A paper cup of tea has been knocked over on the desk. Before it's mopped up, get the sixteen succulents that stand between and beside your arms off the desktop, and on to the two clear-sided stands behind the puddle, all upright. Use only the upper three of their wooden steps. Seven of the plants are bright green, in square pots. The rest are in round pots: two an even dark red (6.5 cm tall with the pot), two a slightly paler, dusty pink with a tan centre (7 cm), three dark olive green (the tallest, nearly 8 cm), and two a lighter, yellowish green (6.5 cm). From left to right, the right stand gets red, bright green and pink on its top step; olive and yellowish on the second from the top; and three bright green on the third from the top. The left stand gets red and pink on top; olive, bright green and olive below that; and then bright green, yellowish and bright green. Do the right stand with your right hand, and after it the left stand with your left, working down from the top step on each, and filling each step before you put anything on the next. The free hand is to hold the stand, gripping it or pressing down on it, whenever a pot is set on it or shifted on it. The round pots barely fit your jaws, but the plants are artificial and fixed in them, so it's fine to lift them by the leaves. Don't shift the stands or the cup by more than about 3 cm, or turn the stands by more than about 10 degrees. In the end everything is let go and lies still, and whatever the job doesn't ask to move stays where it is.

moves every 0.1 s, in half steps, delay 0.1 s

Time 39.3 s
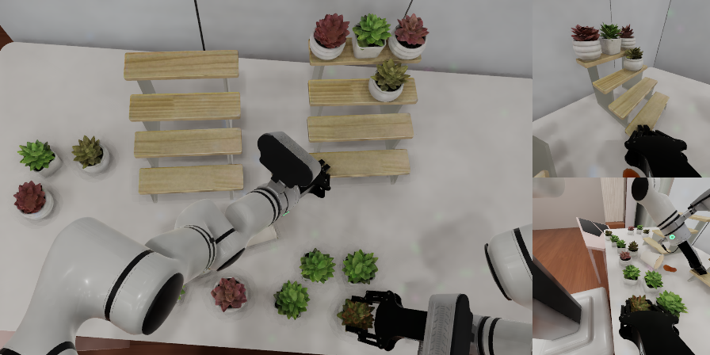C571 R536700254431570517524500597043e562605261 L526701321553564556572501431006e467600254

R502500499500500500460 L494514489
R502500499500500500460 L493514488
L493514488
L493514488
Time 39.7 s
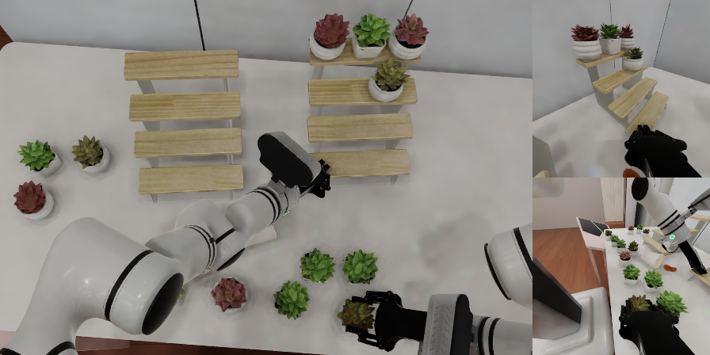C571 R536700253431571517524500597043e561604262 L526701321553564556572501431006e467600254

L493514488
L494514489
R500474503 L494514489
R498448504 L493514488
R493412526501504502490 L493514488
R490388542503510500490 L493514488
R486390578503516500490 L494514489
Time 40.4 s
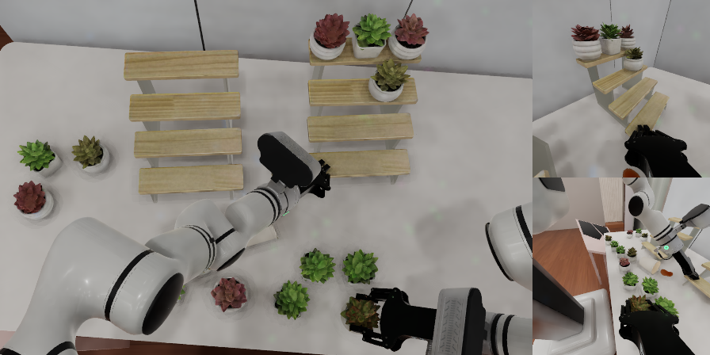C571 R535684256432571518527501596043e558593266 L526701321553564556572501431006e467600254

R486404599503522500490 L494514489
R493426622506530501490 L493514488
R498446631504536499490 L493514488
R502464638504542499490 L493514488
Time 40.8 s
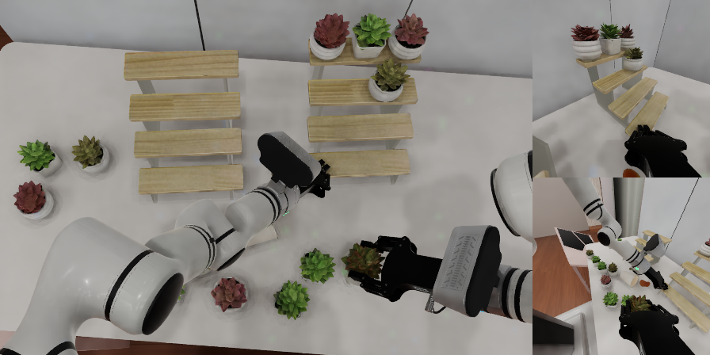C571 R534670275437571530545502589043e551578270 L526701321553564556572501431006e467600254

R500470639504548499490 L494514489
R503474637503554497490 L494514489
R500474636503558497490 L493514488
R497480636503556497490 L493514488
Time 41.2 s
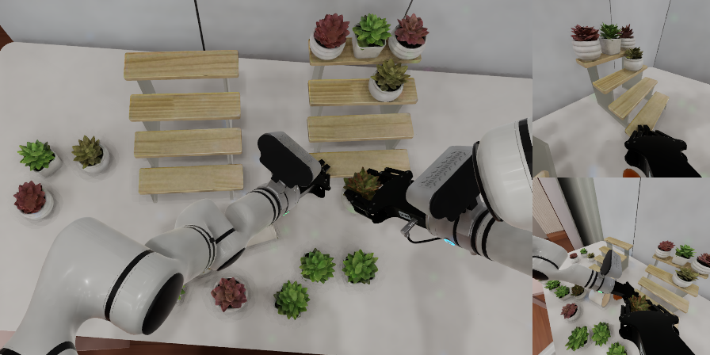C571 R535665303453571552576502565043e540565269 L526701321553564556572501431006e467600254

R495484636503554497490 L493514488
R492488636503548497490 L494514489
R488490634503542497490 L494514489
R490498611503524497490 L493514488
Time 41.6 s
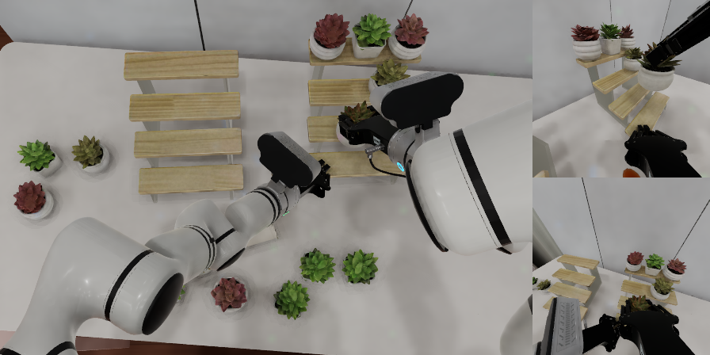C571 R534662331478571567595501531043e528558264 L526701321553564556572501431006e467600254

R490506588500508497490 L493514488
R500518557 L493514488
R503514542 L493514488
R503518523 L494514489
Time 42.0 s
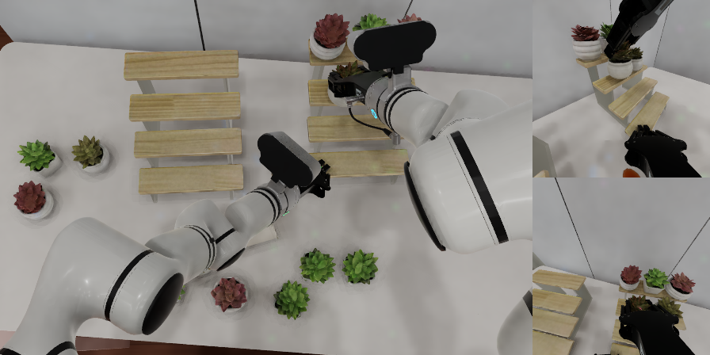C571 R532664348483571568597500524043e529560265 L526701321553564556572501431006e467600254

R501516514 L494514489
R500514503 L493514488
R499506498 L493514488
L493514488
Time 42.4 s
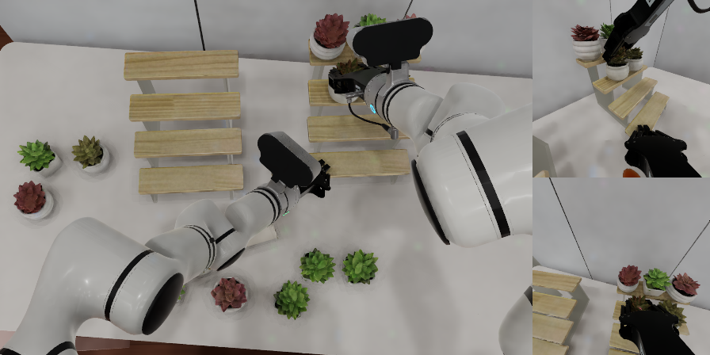C571 R533666350484571568597500523043e531563266 L526701321553564556572501431006e467600254

L494514489
L494514489
L493514488
L493514488
L493514488
R498500501501500502518 L494514489
R498500501501500502518 L494514489
R502492490500500500516 L493514488
R506484479 L493514488
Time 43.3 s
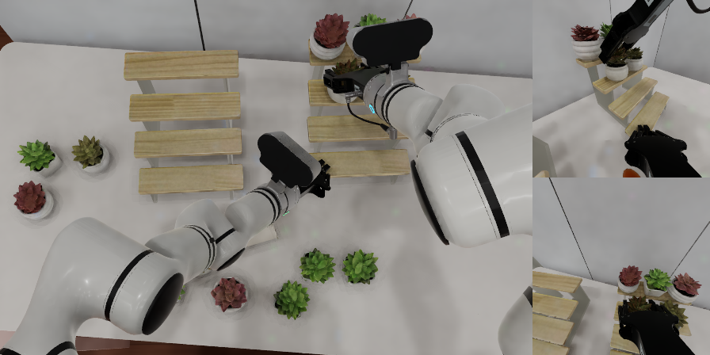C571 R532666349483571568597500523059e530562265 L526701321553564556572501431006e467600254

R507472461502498499500 L493514488
R507470442502496499500 L493514488
R500494412500480500500 L494514489
R496516390500464503500 L494514489
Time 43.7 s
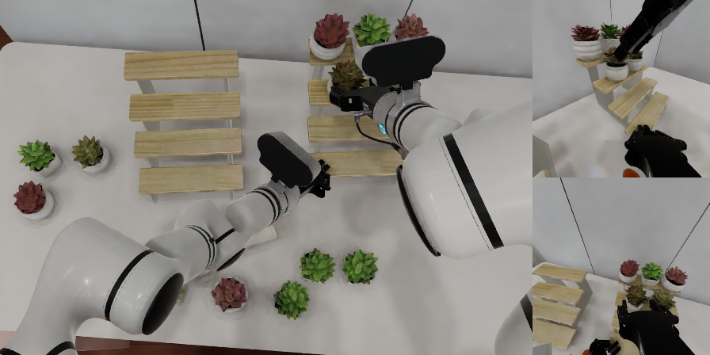C571 R533662337479571567595499531060e528560264 L526701321553564556572501431006e467600254

R493538377496454501505 L493514488
R486546375494446499505 L493514488
R481548379494442499500 L493514488
R481548381494442499500 L494514489
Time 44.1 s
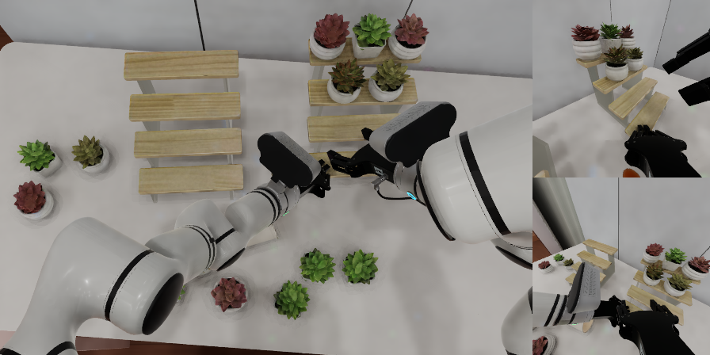C571 R531671312456573552576498565063e534567267 L526701321553564556572501431006e467600254

R478546384494442499500 L494514489
R476546385494440499500 L493514488
R474546379496440498500 L493514488
R473548375496442498500 L493514488
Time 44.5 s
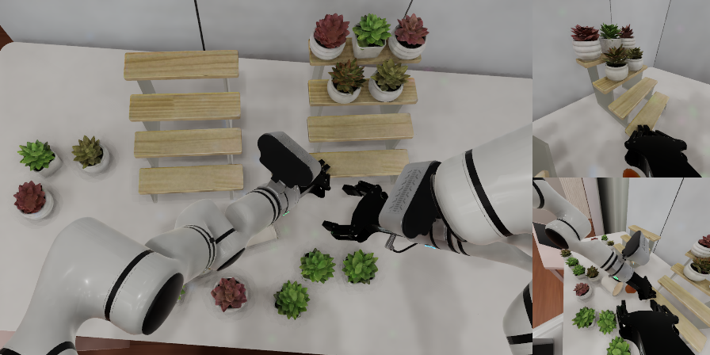C571 R527679291441575531545499589063e539577269 L526701321553564556572501431006e467600254

R470548372496450498500 L494514489
R470548375497456497500 L494514489
R477540395496472498500 L493514488
R480530418496484501500 L493514488
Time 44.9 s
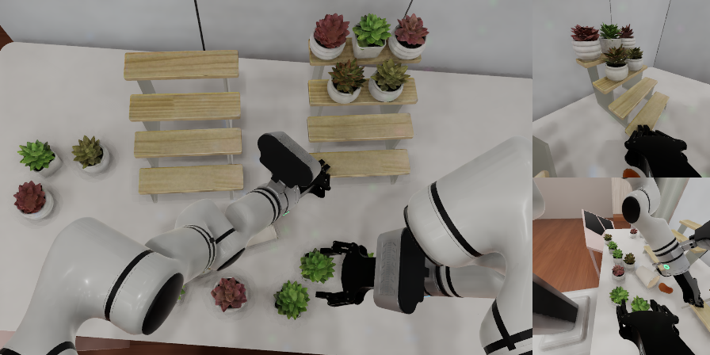C571 R521688266436577508511499599063e537587267 L526701321553564556572501431006e467600254

R490516459 L493514488
R497504487 L494514489
L494514489
L493514488
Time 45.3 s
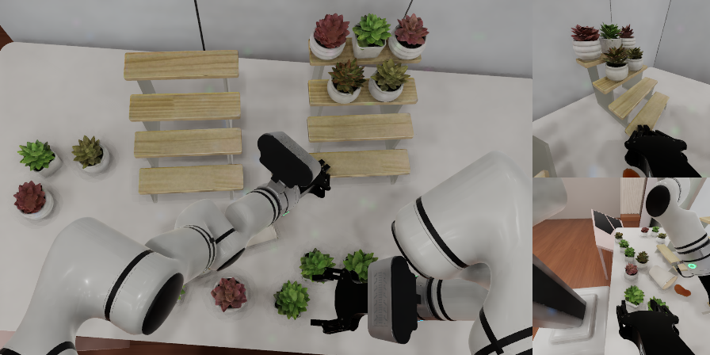C571 R519691259436576504506501600063e535591265 L526701321553564556572501431006e467600254

L493514488
L493514488
L493514488
L494514489
L494514489
R480518501 L493514488
R460536504 L493514488
R454538501502500499500 L493514488
R460534502e494498499 L494514489
R470526501e509492505 L494514489
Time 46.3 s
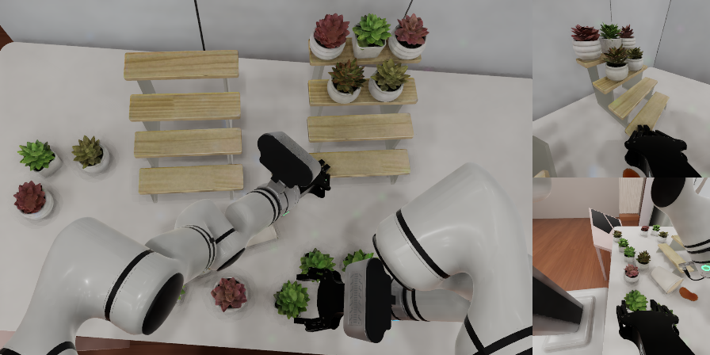C571 R510698258435576504507500600063e532593264 L526701321553564556572501431006e467600254

R488516510 L493514488
R494506505500500500460 L493514488
R497500503500500500460 L493514488
R498500501500500500460e515490509 L494514489
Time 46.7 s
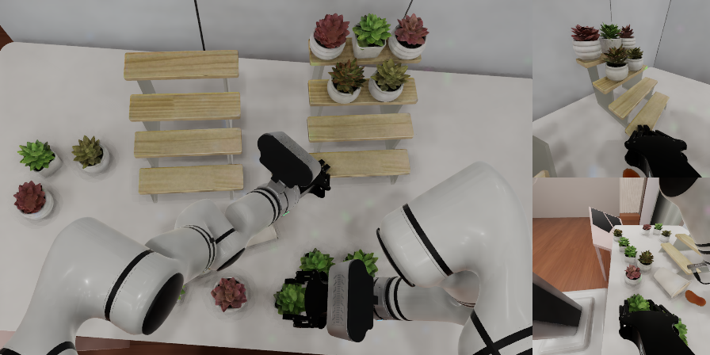C571 R509700259436577505507500600047e533592264 L526701321553564556572501431006e467600254

R498500501500500500460e516492507 L494514489
R505500503500500500460 L493514488
R503500503500500500460 L493514488
L493514488
